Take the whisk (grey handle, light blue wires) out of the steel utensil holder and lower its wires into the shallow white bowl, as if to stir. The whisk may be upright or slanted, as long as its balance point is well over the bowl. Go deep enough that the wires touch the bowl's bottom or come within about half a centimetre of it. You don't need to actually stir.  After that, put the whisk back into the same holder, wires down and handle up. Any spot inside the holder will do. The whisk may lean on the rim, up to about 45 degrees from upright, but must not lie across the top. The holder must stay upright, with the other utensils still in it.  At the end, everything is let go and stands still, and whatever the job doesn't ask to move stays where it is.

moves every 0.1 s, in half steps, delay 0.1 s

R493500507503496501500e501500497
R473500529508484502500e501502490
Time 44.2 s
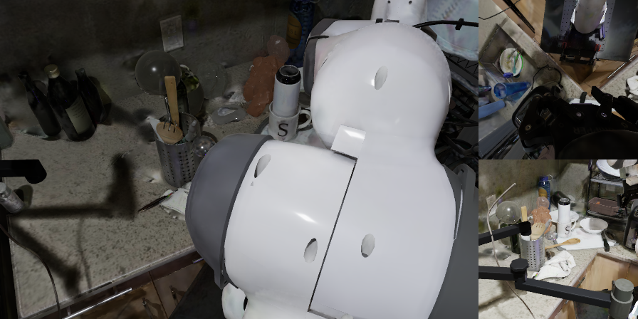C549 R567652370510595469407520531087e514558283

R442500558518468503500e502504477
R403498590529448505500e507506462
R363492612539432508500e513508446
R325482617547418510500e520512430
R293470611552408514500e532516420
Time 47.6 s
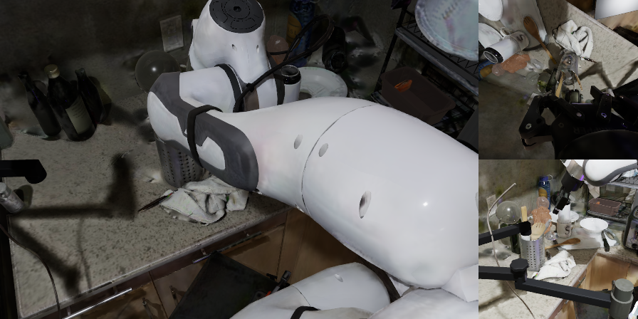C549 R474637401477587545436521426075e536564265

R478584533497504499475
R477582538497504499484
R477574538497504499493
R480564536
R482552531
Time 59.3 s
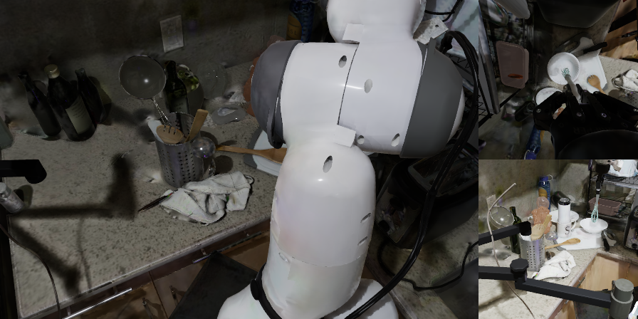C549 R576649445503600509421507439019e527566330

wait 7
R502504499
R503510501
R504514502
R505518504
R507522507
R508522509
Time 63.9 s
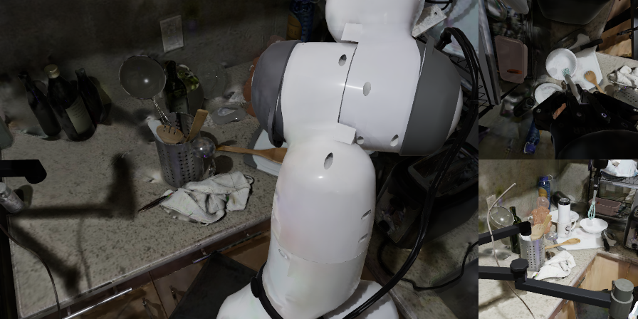C549 R569638446498600509421504438019e527566329

R393402448497500507490
R392404446494500506490
R393406445494500506490
R396406445496502505490
R397406447497502507490
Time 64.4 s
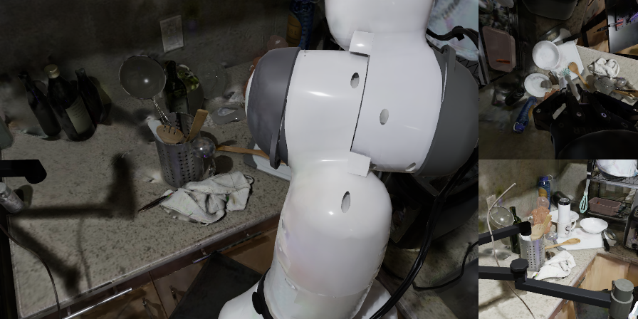C549 R548619439491599507423498436019e525561318

R396408448497502507490
R395412451497502507490
R400428459496502505490
R407442469496502505490
R416456476496502505490
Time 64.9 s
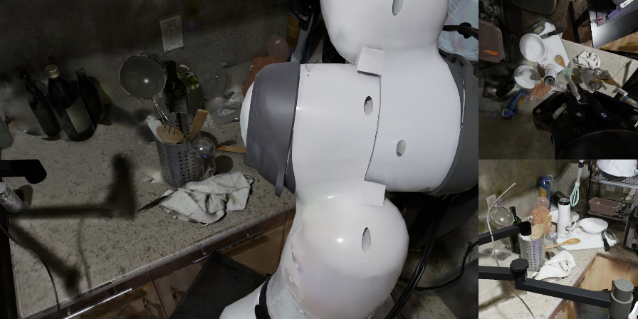C549 R528603432486599507424494435019e525559311

R415468483495504508490
R410474486495504508490
R407476488495504508490
R404480490495502508490
R402482492497502507490
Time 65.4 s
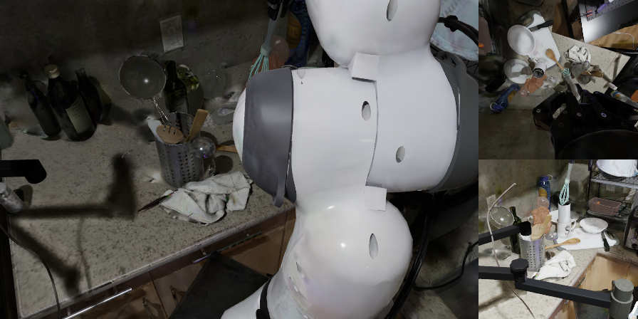C549 R511597430482598506426490434019e523559310

R403486493497502507490
R433492495496504505490
R432496498496504505490
R428500499496504505490
R417504501496504505490
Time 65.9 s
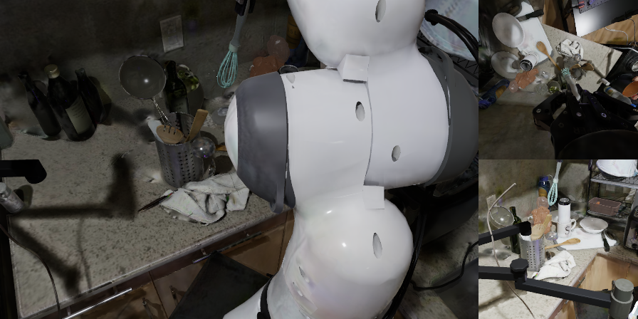C549 R496595428478597505427487433019e521559310

R408512504498504504490
R404520507498504504490
R415522512500506504490
R423542514500506504490
R428558513500506504490
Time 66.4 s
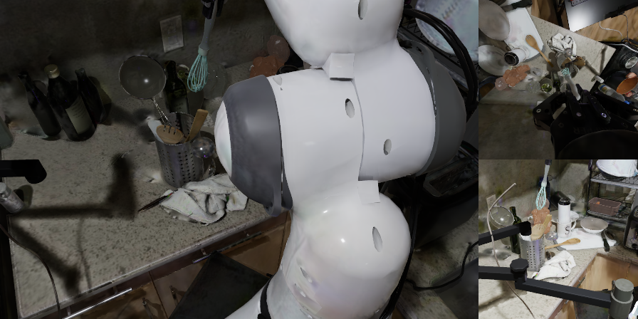C549 R480597427476597503428484432019e519559311

R444576510502506503490
R459582507501506502490
R474578505501506502490
R485556502501506502490
R488546500501506502490
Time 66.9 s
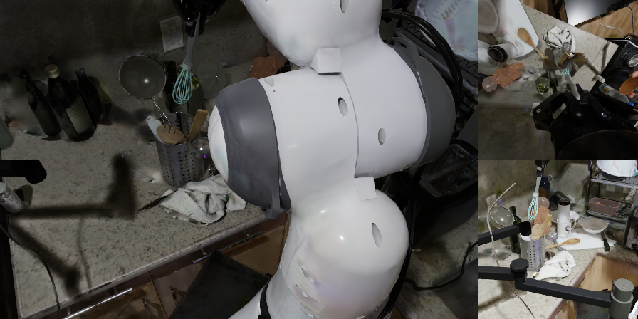C549 R472609429475597502428483433019e517559311

R489538498504506502490
R487536499504506502490
R488534496504506502490
R488530493
R490526492
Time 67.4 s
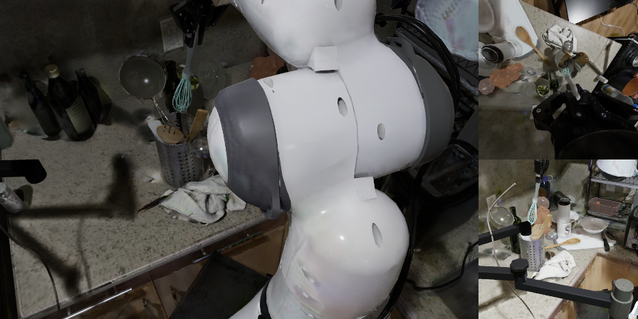C549 R471615430475597503428483433019e517559311

R490524492
R491524494
R491522494
R493516493
R493510493
